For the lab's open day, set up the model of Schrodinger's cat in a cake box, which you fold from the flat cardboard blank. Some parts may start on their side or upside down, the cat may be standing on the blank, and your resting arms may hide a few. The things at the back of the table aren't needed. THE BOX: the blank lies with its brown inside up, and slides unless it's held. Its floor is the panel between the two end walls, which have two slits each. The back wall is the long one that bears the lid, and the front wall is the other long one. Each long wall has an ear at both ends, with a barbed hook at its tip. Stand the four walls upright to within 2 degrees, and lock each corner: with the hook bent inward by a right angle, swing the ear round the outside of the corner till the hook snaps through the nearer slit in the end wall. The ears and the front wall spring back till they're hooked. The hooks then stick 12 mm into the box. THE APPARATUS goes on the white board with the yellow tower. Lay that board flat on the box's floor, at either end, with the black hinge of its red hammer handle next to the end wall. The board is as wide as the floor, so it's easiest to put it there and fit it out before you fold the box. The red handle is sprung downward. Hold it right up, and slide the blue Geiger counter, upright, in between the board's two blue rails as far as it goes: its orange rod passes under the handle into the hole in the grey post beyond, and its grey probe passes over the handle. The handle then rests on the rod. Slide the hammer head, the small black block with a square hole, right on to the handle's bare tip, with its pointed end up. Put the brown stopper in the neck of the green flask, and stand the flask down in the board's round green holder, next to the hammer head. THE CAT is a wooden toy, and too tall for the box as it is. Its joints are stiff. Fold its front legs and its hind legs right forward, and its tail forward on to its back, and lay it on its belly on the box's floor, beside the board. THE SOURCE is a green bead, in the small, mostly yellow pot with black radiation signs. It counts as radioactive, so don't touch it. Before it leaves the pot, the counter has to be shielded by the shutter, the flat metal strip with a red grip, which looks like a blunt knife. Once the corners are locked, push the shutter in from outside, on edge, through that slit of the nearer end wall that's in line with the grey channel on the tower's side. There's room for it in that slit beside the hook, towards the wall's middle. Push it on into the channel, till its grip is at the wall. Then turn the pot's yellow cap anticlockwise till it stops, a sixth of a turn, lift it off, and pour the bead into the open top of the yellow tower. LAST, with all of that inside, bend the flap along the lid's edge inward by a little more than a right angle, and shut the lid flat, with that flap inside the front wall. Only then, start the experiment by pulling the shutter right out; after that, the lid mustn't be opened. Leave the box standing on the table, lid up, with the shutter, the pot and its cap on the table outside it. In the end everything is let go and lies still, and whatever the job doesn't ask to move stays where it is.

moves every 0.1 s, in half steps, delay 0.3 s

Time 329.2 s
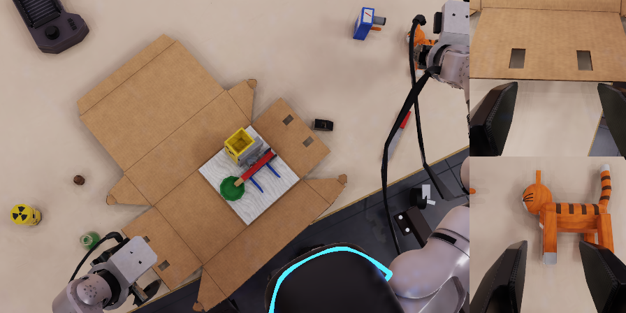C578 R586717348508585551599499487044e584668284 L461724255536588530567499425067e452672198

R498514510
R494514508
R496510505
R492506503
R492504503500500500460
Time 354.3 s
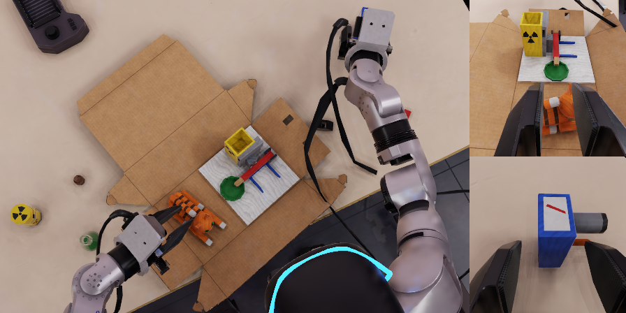C578 R559723364516551585598499482053e565693283 L479705274568540561567500426024e449665206

R497500501500500500460
R499500502500500500461
R500500500500500500478
R500500500500500500478
R500500500500500500478
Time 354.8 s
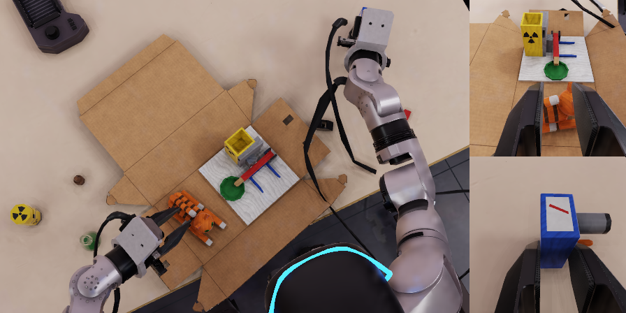C578 R559723364516551585598499483022e565693283 L478704274568540561567500426024e449664206

hold
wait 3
R500476496500494500490
R497454492500488500490
R493454481502474501490
R493464477502464501490
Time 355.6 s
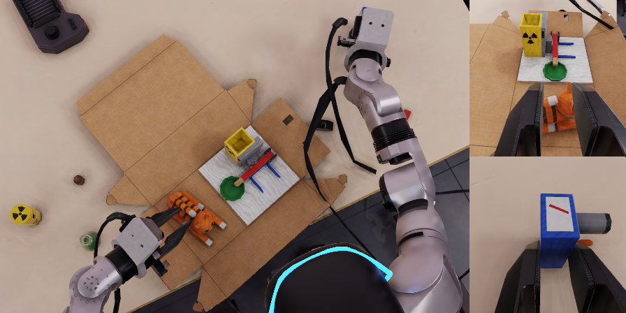C578 R559723364515551585599499483022e566693283 L479704274568540561567499426024e449664206

R488476470501456503490
R483478470500456504490
R485480471500456504490
R488480470502456505490
R489484471503456504490
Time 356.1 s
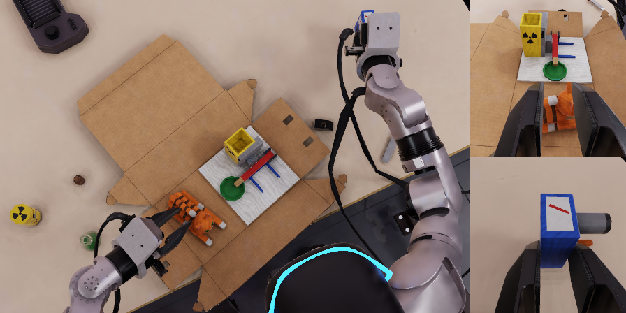C578 R557718359496552586600497507022e575692279 L479704274568540561567499426024e449664206

R488484470503456504490
R489484471503456504490
R494486471504456502490
R496488471504458502490
R497488474504458502490
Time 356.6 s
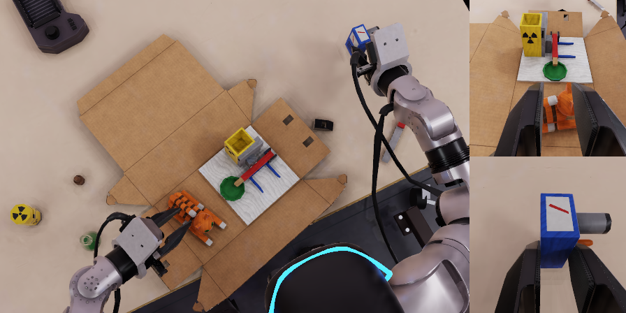C578 R554717351465552578591500541022e585689275 L479704274568540561567499426024e449664206

R499492473502458501490
R502496472503458499490
R505498471503460499490
R505500471503460499490
R506502472503460499490
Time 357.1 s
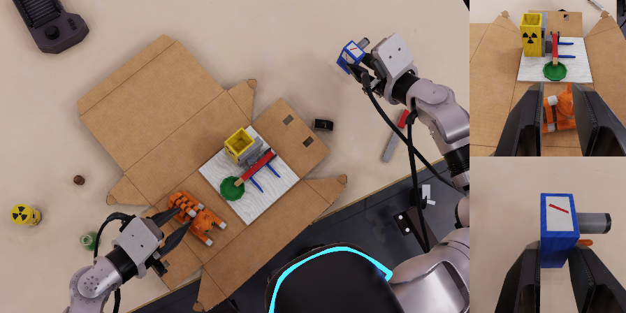C578 R550716343439552561571501570022e590685273 L479704274568540561567499426024e449664206

R506502472503458499490
R507506477503466499490
R508512482503474499490
R507514486502480501490
R507508494501488503490
